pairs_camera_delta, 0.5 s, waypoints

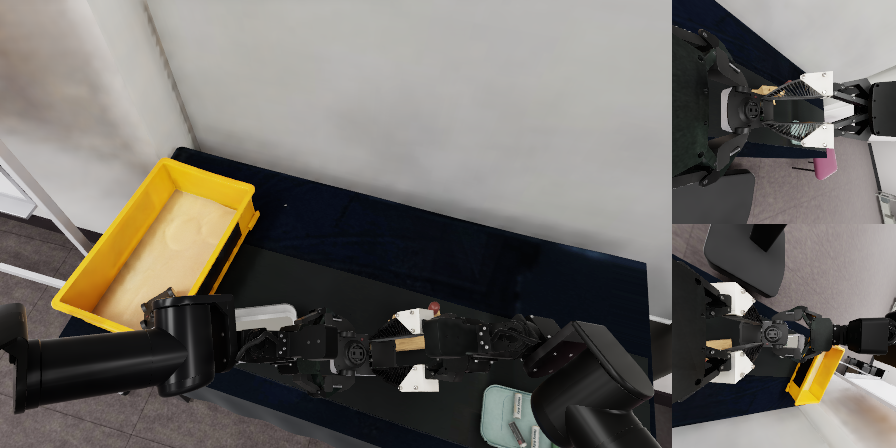R 74 237 867, -61 27 74, 0 -94 34, 46. L 35 240 877, 71 24 66, 0 94 -34, 76. Camera 1058, 0 -53 -84

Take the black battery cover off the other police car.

R: position x=+7 y=-4 z=-8 rotation rx=+0.2 ry=-11.0 rz=+4.1 grip=-11 | L: rotation rx=+0.4 ry=+0.5 rz=-0.1 grip=-40
